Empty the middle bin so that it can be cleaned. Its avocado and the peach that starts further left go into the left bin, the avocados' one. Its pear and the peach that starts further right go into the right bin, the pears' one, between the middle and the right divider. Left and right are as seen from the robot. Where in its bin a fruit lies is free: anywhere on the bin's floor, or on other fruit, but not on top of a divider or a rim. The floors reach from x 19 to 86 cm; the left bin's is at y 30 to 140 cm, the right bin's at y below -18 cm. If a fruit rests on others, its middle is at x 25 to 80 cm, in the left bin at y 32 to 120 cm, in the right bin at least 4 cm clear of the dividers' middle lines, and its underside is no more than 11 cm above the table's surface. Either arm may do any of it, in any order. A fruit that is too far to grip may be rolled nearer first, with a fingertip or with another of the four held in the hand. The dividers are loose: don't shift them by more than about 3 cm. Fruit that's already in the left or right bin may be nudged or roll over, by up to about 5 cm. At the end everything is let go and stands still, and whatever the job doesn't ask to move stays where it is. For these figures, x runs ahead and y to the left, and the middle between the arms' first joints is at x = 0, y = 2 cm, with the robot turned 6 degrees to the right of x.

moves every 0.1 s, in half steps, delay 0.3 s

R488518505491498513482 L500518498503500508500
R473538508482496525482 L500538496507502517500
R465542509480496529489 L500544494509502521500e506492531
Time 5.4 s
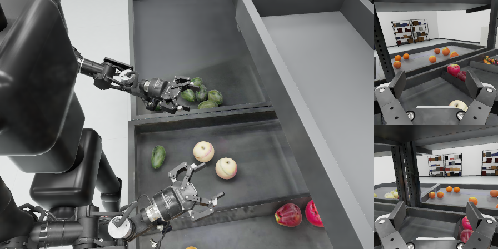C553 R526657331588488546547507412088e411647289 L515665405592495461539490592087e397646436

R465544509480496529500e479484452 L500544494509502521500e511492539
R465540511480496529500e490484449 L501542492509504519500
R463544513478494528500 L500544494509504519500
R465540513480494529500 L500542496509502519500
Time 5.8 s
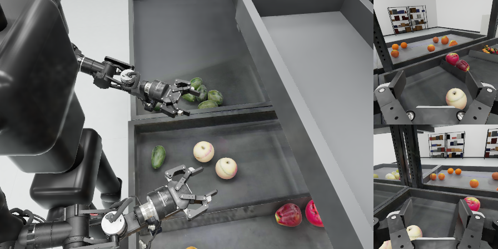C553 R521665332587509548548505412070e407646286 L515673405592507461540491591087e398646439

R467540510480496529500 L500544496509502521500
R467538510480496529500 L500542494509502521500e522494524
R467540512480496529500 L502540494509502519500e526494526
R471538512480496527500e527498488 L500542494509504519500
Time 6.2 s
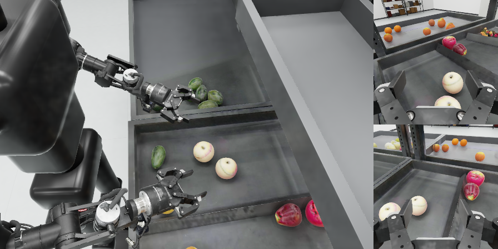C553 R514675334581535547550502413070e406643279 L515682403589523460543492590087e400645442

R471536514480494527500e535498491 L502544494509504519500
R469536514478494526500 L502544496509502519500
R471536514480496527500 L500544494509502521500
R471536516482494529500e636440420 L501544492507502521500
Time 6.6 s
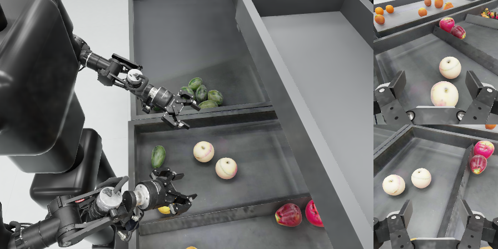C553 R507685336569559542551501414070e409643277 L515691402584538460545493589087e404645445

R468546502474492532500e651430435 L503542492507502519500e534498506
R466552496467492534500e642434472 L501542490507504519500e538496507
R470550496468492532500e624444505 L500542496511504519500
R480540503474492526500 L502544496509502521500
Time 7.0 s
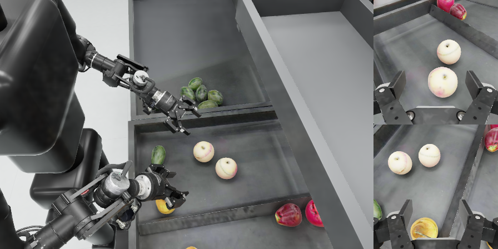C553 R500692340554576537554503416070e424638272 L515700401577552462547496588087e409645444

R479536509478494524500 L503542492507502521500
R479536509484492525500 L503538492507502519500
R494516502485498511500 L500520494503502510500
R496512502485500507500e606394552 L501516492503502508500
